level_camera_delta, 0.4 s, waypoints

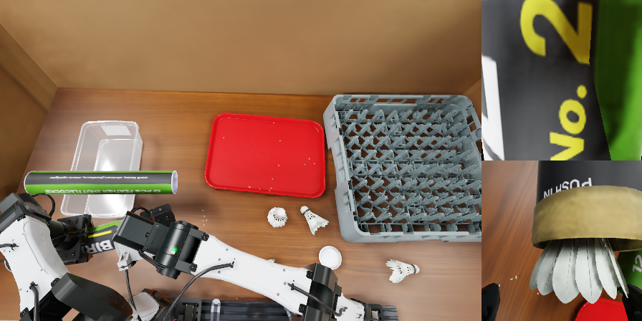R -189 691 117, -36 88 30, -30 -42 86, 83. L -391 757 97, 7 100 0, -16 1 99, 68. Camera 891, 1 91 41, 100 -1 0

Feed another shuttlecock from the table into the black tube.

R515464502499496509501 L500500500500500500459
